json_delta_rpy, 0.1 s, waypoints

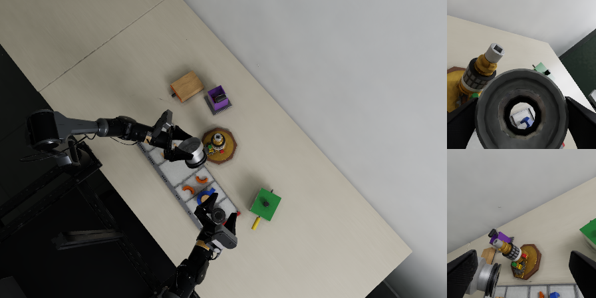R 311 -169 253, 85 40 -35, 11 -77 -62, 99. L 342 64 182, 60 -72 -35, -42 -65 63, 90. Camera 278 -204 1387, 12 16 -98, 79 -61 0

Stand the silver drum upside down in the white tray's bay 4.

{"right": {"position": {"x": -26.9, "y": -44.6, "z": -19.3}, "rotation": {"roll": -19.7, "pitch": 6.9, "yaw": -2.1}, "grip": 1.00}, "left": {"position": {"x": -35.9, "y": -2.3, "z": -39.4}, "rotation": {"roll": 19.6, "pitch": -4.2, "yaw": -5.6}, "grip": 0.81}}
